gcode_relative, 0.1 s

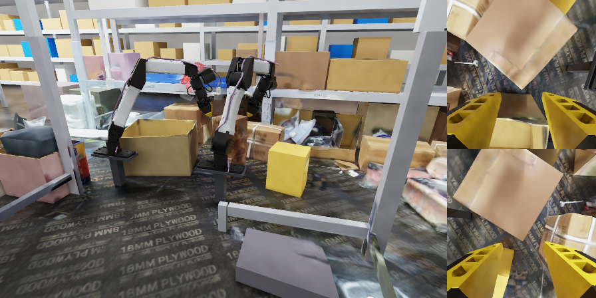R 346 -324 345, -1 41 -91, 99 11 4, 62. L 287 -126 345, 11 -39 -91, -96 -28 0, 63. Camera -907 -541 665, 89 25 -38, 28 -96 0

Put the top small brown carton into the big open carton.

T1 G91 G1 X3.0 Y-0.2 Z-12.9 A0.1 B0.2 C0.4 S46.1
T2 G91 G1 X0.4 Y-2.3 Z-8.7 A-0.5 B-0.4 C0.4 S45.9
